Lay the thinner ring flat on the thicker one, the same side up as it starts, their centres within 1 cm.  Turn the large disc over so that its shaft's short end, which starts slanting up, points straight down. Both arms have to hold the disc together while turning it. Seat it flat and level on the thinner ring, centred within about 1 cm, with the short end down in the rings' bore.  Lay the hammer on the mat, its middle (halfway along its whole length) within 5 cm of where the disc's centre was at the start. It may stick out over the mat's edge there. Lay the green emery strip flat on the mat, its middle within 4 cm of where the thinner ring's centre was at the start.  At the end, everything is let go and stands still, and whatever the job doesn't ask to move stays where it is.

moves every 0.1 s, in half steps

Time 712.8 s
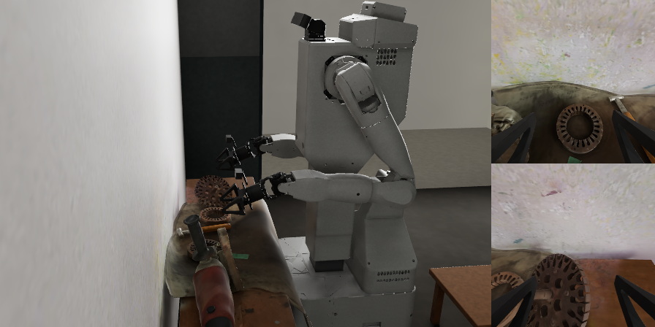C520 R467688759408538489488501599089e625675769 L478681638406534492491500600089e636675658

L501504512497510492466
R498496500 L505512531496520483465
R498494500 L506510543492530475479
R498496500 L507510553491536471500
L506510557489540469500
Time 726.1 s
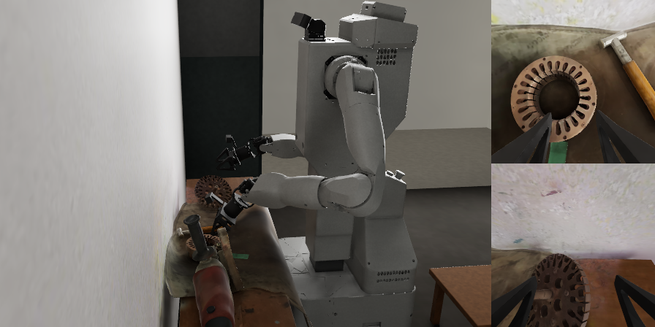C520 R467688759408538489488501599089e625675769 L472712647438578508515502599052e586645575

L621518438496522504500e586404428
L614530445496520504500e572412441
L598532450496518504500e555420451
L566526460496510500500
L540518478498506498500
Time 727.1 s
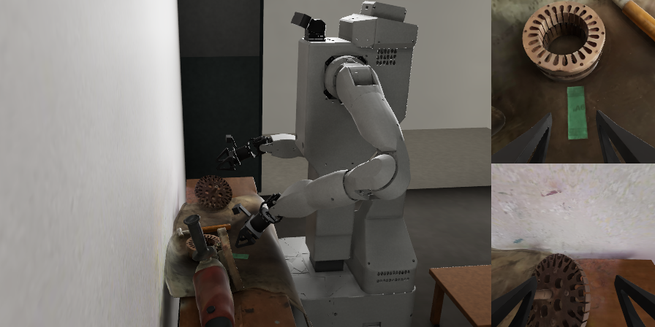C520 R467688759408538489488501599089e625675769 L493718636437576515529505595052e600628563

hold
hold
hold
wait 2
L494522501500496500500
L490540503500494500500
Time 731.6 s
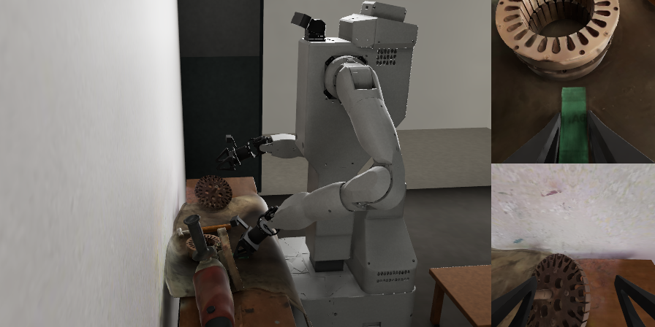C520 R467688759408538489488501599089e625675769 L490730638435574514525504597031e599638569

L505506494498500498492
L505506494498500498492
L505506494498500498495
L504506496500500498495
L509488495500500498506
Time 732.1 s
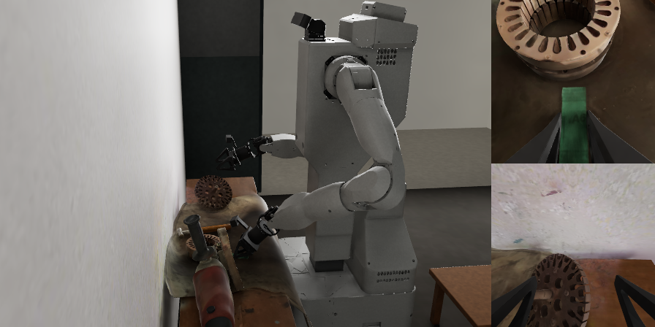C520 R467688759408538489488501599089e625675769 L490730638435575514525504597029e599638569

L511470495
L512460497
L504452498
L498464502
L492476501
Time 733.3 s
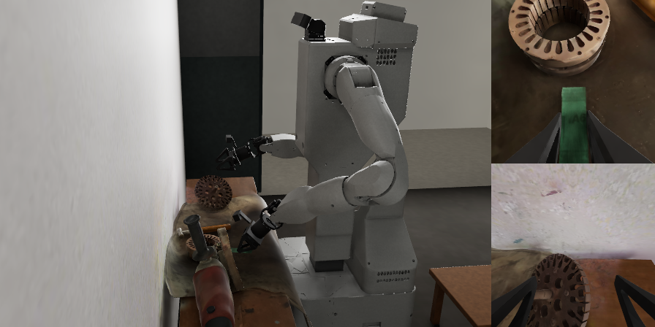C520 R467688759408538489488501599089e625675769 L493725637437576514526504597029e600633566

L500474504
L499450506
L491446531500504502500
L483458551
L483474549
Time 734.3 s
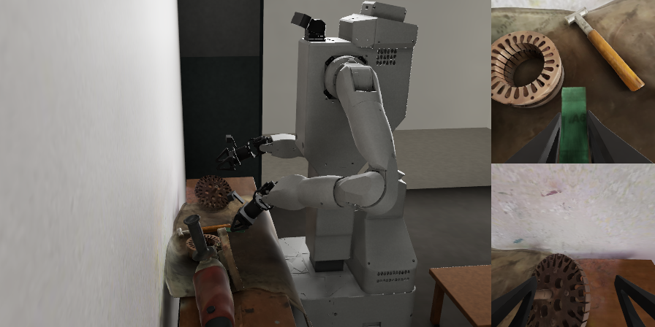C520 R467688759408538489488501599089e625675769 L487714657435574517528503596029e595645574

L476506556e489554545
L475508572502502500500
L482502558
L478500554504502502500
L474504556
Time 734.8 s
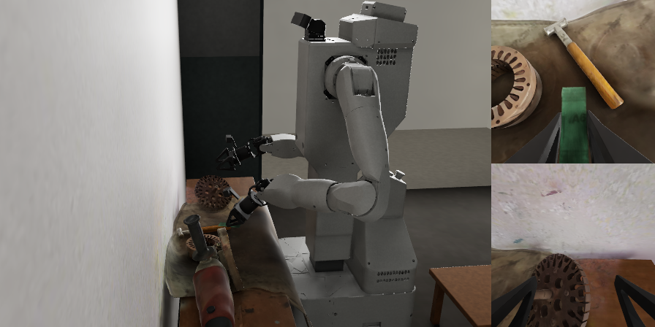C520 R467688759408538489488501599089e625675769 L482715669435574518529503596030e592655583

L469506569502502502500
L480500562
L480498556e485538549
L476504558500502500500e482542557
L472508574
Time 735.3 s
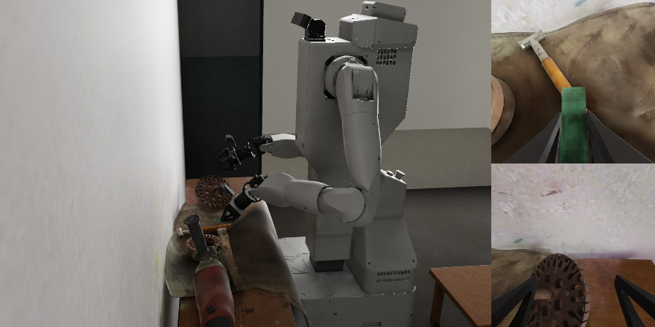C520 R467688759408538489488501599089e625675769 L476717684434573519530502595030e587664595

L480500560
L478500556502502502500
L476504558
L471508569500504502500
L480498558
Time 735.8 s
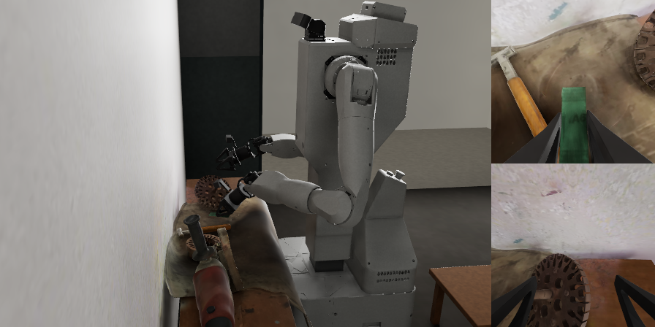C520 R467688759408538489488501599089e625675769 L471717699434572521531501595030e580671607

L481510546
L484526541
L482530538
L490518543504502500500
L491516529
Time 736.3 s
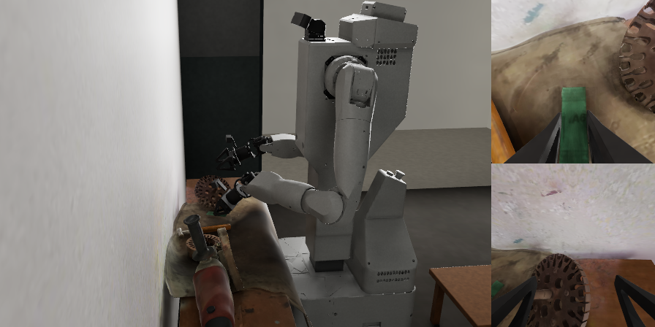C520 R467688759408538489488501599089e625675769 L468722707434571522532501595030e577674615

L491520513
L493524505
L497520508e502506516
L499514512e504508517
L502514516
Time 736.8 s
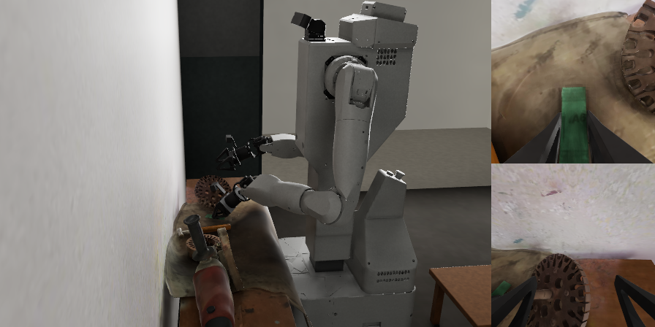C520 R467688759408538489488501599089e625675769 L467726709433571522532501595030e576675617

L501512510
L500512504
L500514504
L500510504
L500504502
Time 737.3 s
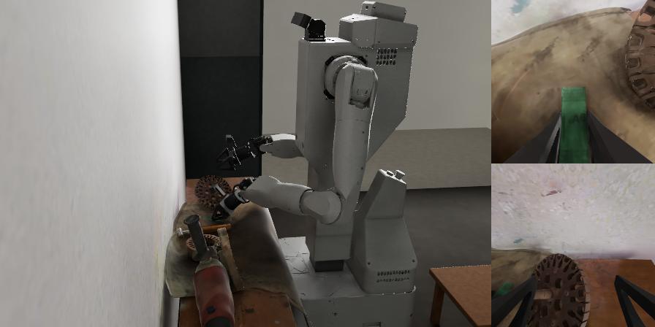C520 R467688759408538489488501599089e625675769 L466728709433571522532501595030e576676618

L502502502
L502502504
L502502504
L502502502
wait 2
R511504509490494495460 L500502502500500500518
R524508519481490492460 L500502502500500500518
R541514534473486487473 L502478504502500498511
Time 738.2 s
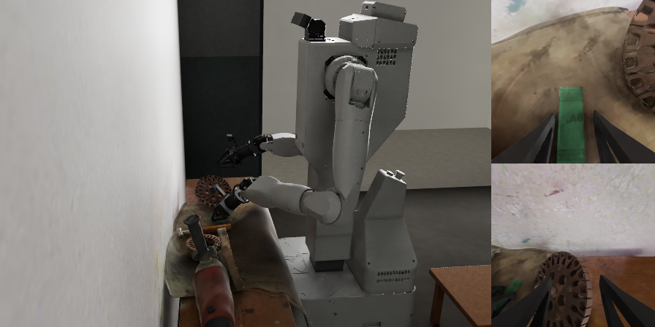C520 R470688760410539480483512598050e627674771 L467728710434571523533500595045e576676619

R554520538468480483494 L500454504502498496500
R554524538464478482500 L502424520513496489500
R551526537464480482500 L499404528522492484500
R536538526464480480500 L503400547530488477500
R522546516464478480500e486496559 L509406565537488472500
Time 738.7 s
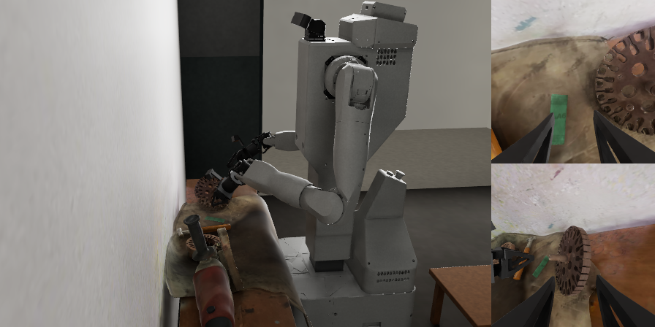C520 R481694768423540450471548583047e630671782 L467710715443577530524480595046e577678625

R505550507462478482500e466504563 L514428580539488468500
R492550501464478482500 L514444584539488468500
R486548503468482483500 L514466582535488469500e493512572
R486542499469482487500 L512480576533490473500e483504547
R490530497479488492500e463500551 L502492544520492482500
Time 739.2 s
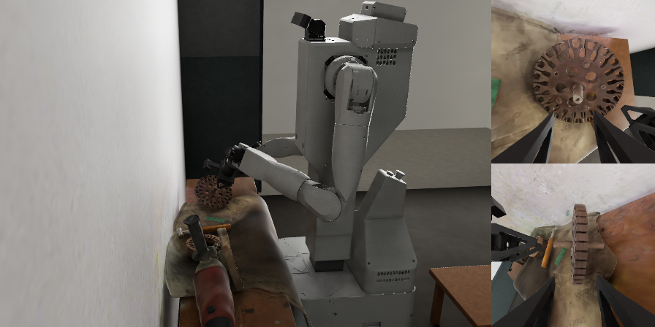C520 R481706767439529427467575557047e621673793 L471700735461577551506447585046e577682643

R494522499489492493500e475494548 L492494519511492489500
R497508506496496496500 L495494512507496495500e483496492
R498502504 L499496506e484496480
L495500489
L491500487
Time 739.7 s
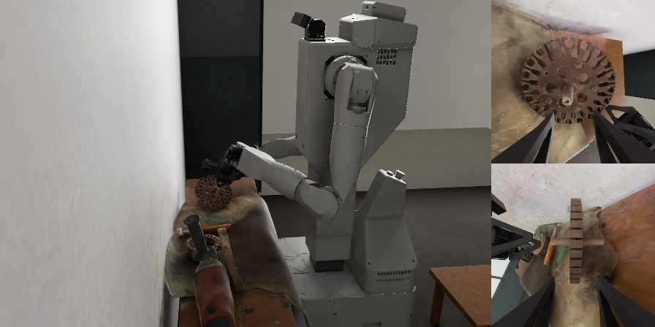C520 R480707767442529424467577554047e618672799 L471699738463576554502443582046e575682644

L495500491
L497500494
L496500496
L496498496
hold
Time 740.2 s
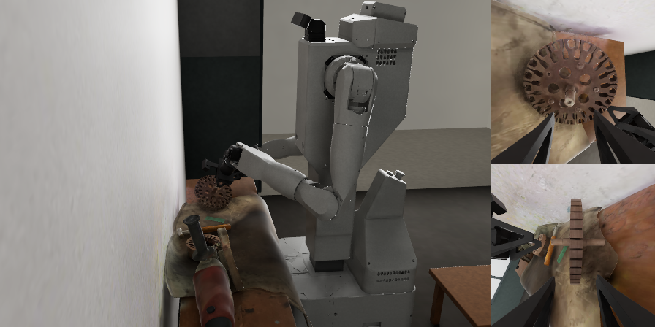C520 R480707767442528424467578554047e618672799 L471699737463576553502443582046e575682644

hold
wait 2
R497508490 L498512504498502500495
R494514479500502500500 L495524508498504500495
R486518464498504500500 L493534513e470490477
R480518458e485508490 L494536519e464490474
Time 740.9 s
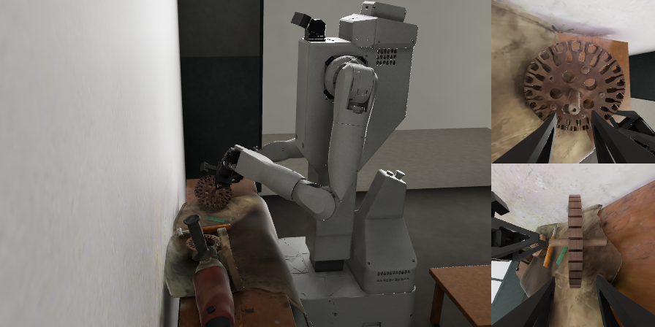C520 R479709764441528424469578554047e617673796 L469703737462577552502444583041e572681642

R483512472e487502507 L493524509
R483504484 L486516503
R478504496 L491514509
R479504488 L495514514e475492489
R483502484 L497510514e473492485
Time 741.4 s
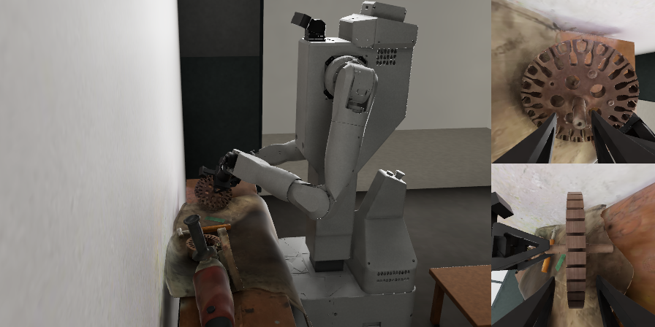C520 R475712757441527424469579553047e613675795 L468708741463577552503445583041e568680640

R489504487e491498513 L495504510
R493506491e494496518 L492504501
R495504493 L498510504
R488502499 L499508508
R486502495 L497508508e485494492
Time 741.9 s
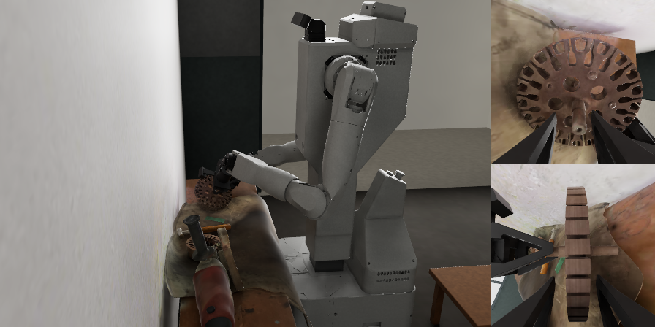C520 R473713754441528424469579553047e612675796 L467710741463577552503445584041e565679639

R490500497 L497506508e483494490
R496502498e497496512 L499500506
Re501496514
hold
R499500506 L502502502
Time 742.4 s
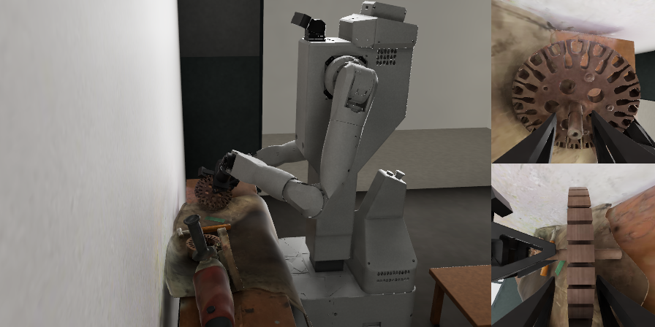C520 R472713753441527424469579553047e610675797 L466710742463577552503445583041e563679638

R500500504 L504502502
hold
hold
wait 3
R500500500500500500460 L500500500500502500460
R500500500500500500460 L500500500500502500460
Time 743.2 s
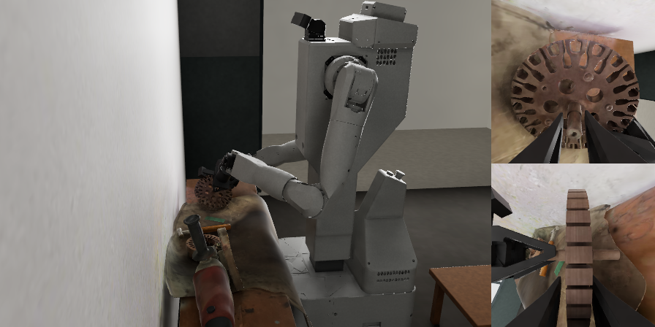C520 R472713753441528424469579553033e610675797 L466710742463577553504445583025e563679638

R500500500500500500467 L498502498500500500476
R500500500500500500484 L500502498498500500485
R500500500500500500484 L500502498498500500485
R500500500500500500484 L500500500500500500485
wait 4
R501488494504498502490 L501492494504498502490
R499478490508496505490 L501482488508496505490
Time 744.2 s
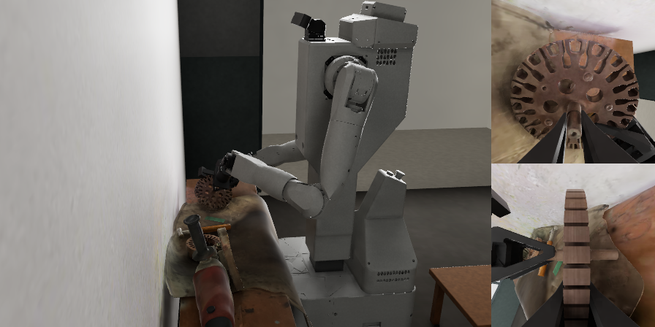C520 R472714753441529425469578555017e611675798 L467710742463576553503444582017e564679637

R500460482513492509490 L506470479515494510490
R499446474519490514490 L505454470519490512490
R495422465524488521490 L502432462524488519490
R490402463525486527490e489486545 L500414460530488525490
R486386462523486532490e481484552 L494400459533486529490
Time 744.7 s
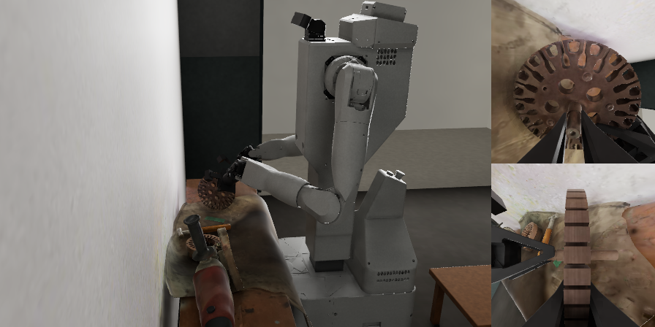C520 R475706745446542427458561567017e611673803 L471705733452563561502431572017e576679626

R484378462523486534490 L492392459533486529490
R482378460522486536490 L490392461533486531490
R482380456520486536490 L490394457533486531490e559496474
R485384454521484534490 L492398457533484531490e560496482
R487386454521484534490e451486547 L494398459533484531490
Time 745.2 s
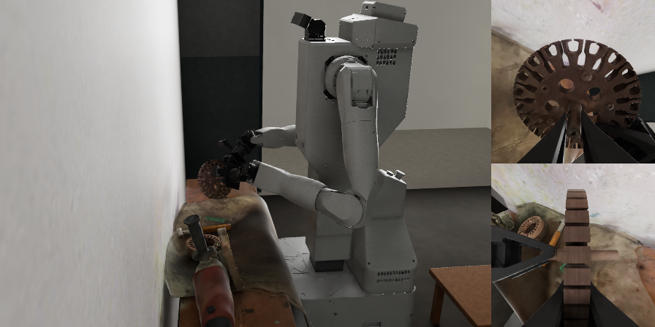C520 R475689736446549431439534572017e605670813 L472689723435536567510417554017e591677618

R489386455520486536490e447484549 L494400459531486533490
R489382453518484538490 L492396459531486535490
R489382451518484540490 L492396459530486537490
R491386449516484540490 L494398459530486537490
R493388449516484540490 L494400459528486537490e537500510
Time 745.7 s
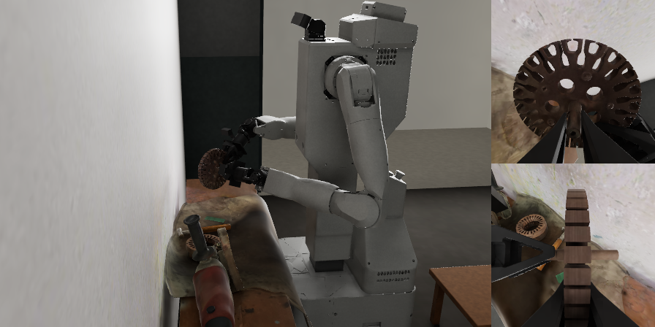C520 R475673727443551436427504568017e593667822 L473676714423506564524410537017e602675615

R495388449516484540490e424482537 L496400459528486537490e534504518
R497388447514484540490e420480536 L496398459530484539490
R497388449514482542490 L496398459530484541490
R499392448514482542490 L494400459528486541490
R499394446512484541490 L494402459526486541490
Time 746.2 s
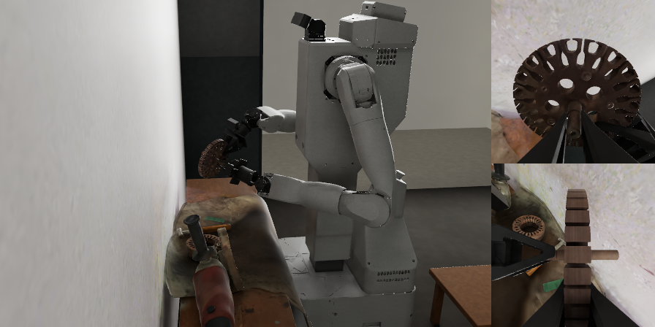C520 R475660718439550439422475557017e578663829 L473665706419479555540412525017e610676618

R501396446512484541490 L494402459526486543490
R503398446512482541490 L496402459526486543490
R505400446510482541490 L496404459526486543490
R507402446510482541490 L498406460524486545490
R510406445510482541490 L498406460524486545490
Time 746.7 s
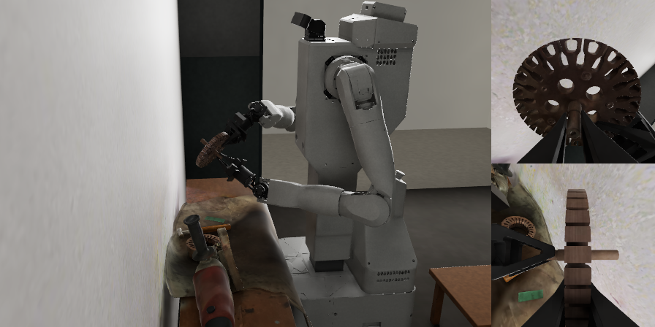C520 R475647707433543440428444540017e560658831 L473654696425447538562423515017e611678626

R510408445508480541490 L498408460522486544490e481518552
R509410447508480541490 L498408460521486546490e472518555
R512412445508480541490 L498406460521486546490
R514416445506480541490 L498408460519488546490
R514418445506480541490 L498410460517488546490
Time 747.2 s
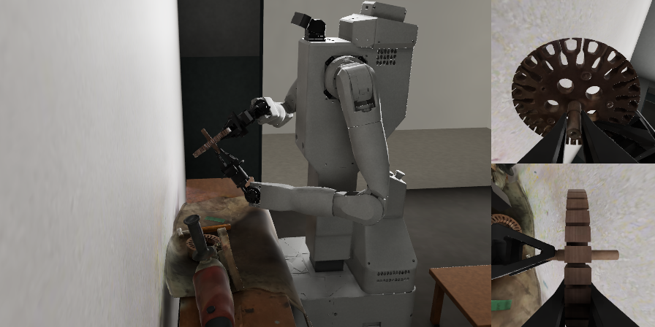C520 R475637698430534437442422522017e544653830 L472644687440423522580441512017e606682637

R516422445506480543490 L498412460517486548490
R515426447506480543490e454492479 L498414460517486548490
R513432447504482541490e460498476 L496418461517488546490
R513438447504482541490 L496422459515488546490
R511440447504482541490 L496426459516488544490
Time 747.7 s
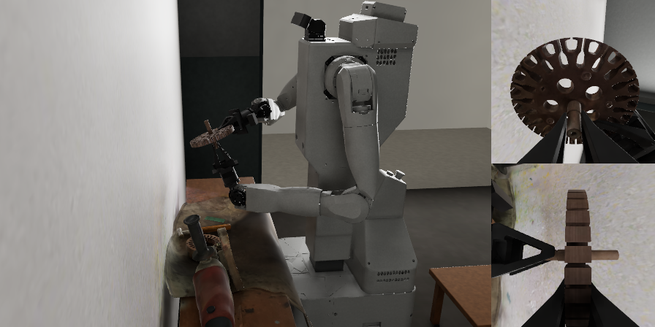C520 R475628688430520431466406507017e535650827 L471636678465407508593467516017e596684646

R513446451504482537490 L497428466514488542490e434504552
R512454465499488526490e486508478 L496436476509492531490e448502541
R513462469498490524490e496514478 L498442482509494527490
R515468469498490522490 L500448482507496527490
R513470471498490522490 L500450480507494527490
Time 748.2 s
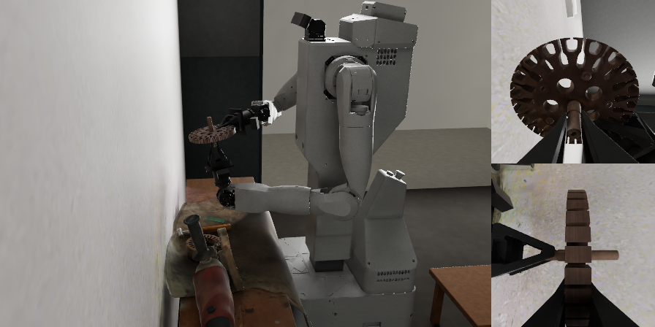C520 R475625682432512428484401499017e531650824 L471633672483402500596483520017e587684653

R511468473498490520490 L500446484506496525490
R512468477496490518490 L499444488506496523490
R512470477496490516490e495508485 L499448488506496523490
R513474475498492518490e496510483 L501450486506496523490
R515476475498492516490 L501452488506498521490
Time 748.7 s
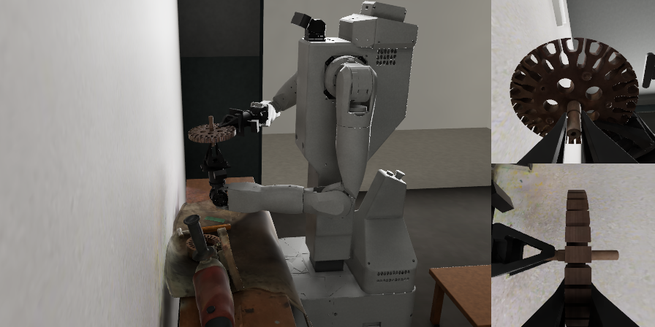C520 R475624679434506425494400496017e529650823 L470631669494400497597493524017e581684656

R512476481495494512490 L501452492504498517490
R509476489495496508490 L500454498503500512490
R511478491495496506490 L502454500501500510490
R511476491493496505490 L504454500501500510490
R511476491493496505490 L504454500503500510490
R511480491496496504490 L502454500503500510490
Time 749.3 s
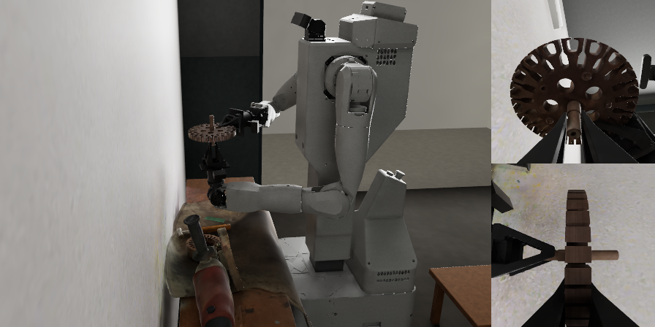C520 R476622678435504424498400497017e529650822 L470630668497400496597496524017e580684656

R511484493 L502462502501502510490
R509494495 L502474502501502506490
R504502496 L502488502
R504510496
R502510498
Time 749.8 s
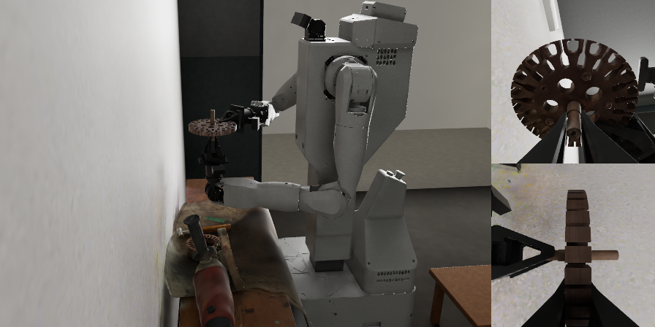C520 R476619677435500424500400499017e528650821 L470625667500400495597499524017e578683656

R502510498
R502508498
R502506498
R502506498
hold
R502504498
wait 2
R502502498500500500530
R500502500500500500530
R496502504500502500525
R478496516500508502506 L503500492
R480494514500508502500 L505500490
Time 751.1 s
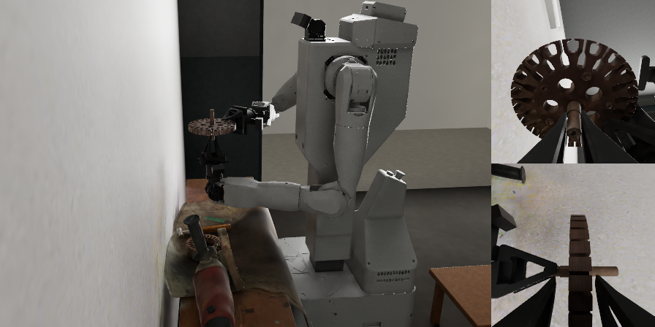C520 R479619675438501421499400500045e528651821 L470626669499400496597498523017e578683657

R487498509 L501500492
R493500505 L499500494
R514502525
R532500545
R538500558499498494500
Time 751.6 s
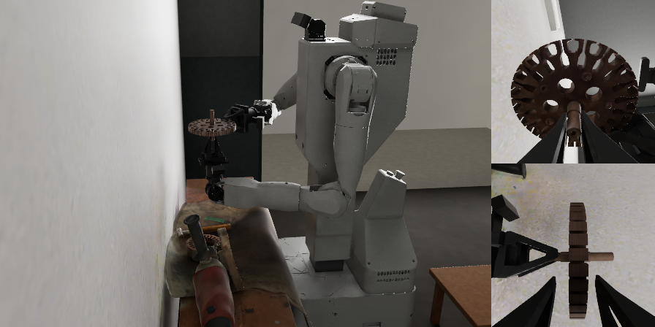C520 R480619680437501422499400499045e530649825 L470626668499400495597498523017e578683657

R537500554497496486500
R514494538498494478500
R500488518497490470500
R487482507495488467500
R484478502493488467500
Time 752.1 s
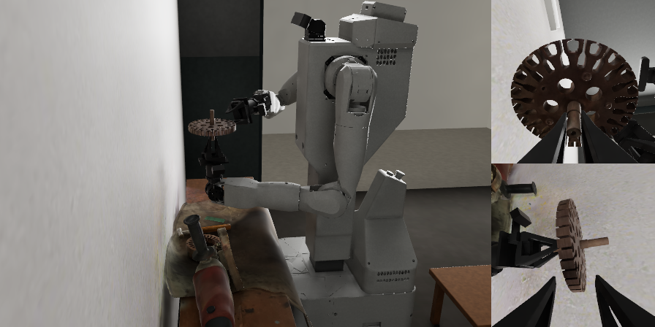C520 R483616688445513418473404502045e535644833 L470626668499400495597498523017e578683657

R484482502493490467500
R482482502493490467500
R484480500493488465500
R482478498493488465500e484510478
R482478500493488467500e484512476
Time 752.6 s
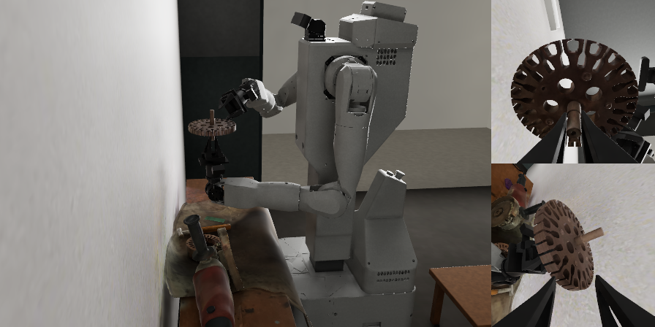C520 R478612690459525412444417503045e531643831 L470626668499400495597498523017e578683656

R484480498493488467500
R484482498493488465500
R480478500493490465500
R480476498493490467500
R482482494493490465500
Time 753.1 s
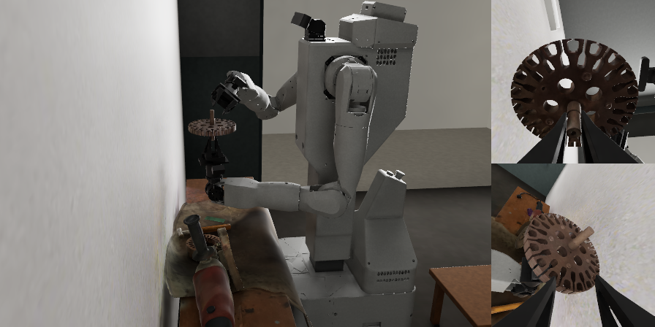C520 R475608690477531408421439499045e527645826 L470626668499400495597498523017e578683656

R483486484493490465500
R486490475493490465500
R489494465491490465500
R492494461491490465500
R492498461493488465500
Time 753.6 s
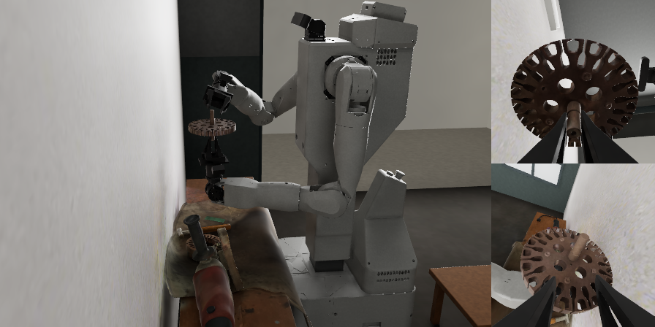C520 R472607684496530405406467494045e521649815 L470626668499400495597498523017e578683656

R492496459493488465500
R490496459493490465500
R496500457494488463500
R499502454493488469500
R499502452494492477500
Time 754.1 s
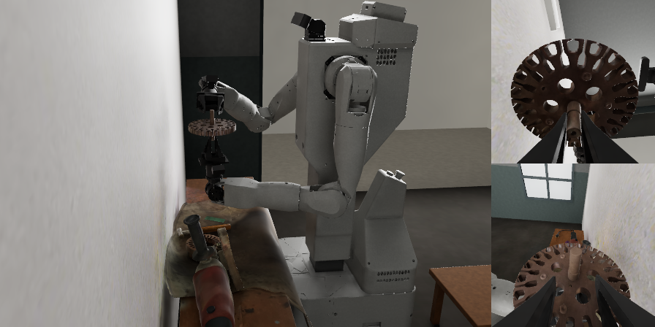C520 R469608675512524404401495487045e516653803 L470626668499400495597498523017e578683656

R503500466497496488500
R507500473499498494500e485492488
R505502472e484488496
R500502478
R500500482
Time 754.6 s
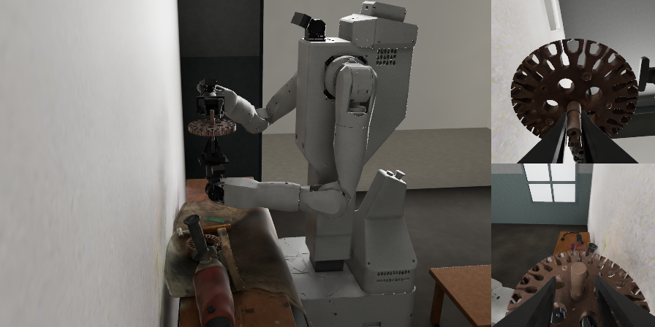C520 R471609669515523404401501485045e514652799 L470626668499400495597498523017e578683656

R500500484
R504498484498498500500e490490499
R504500482e488488503
R501498486
R497500490
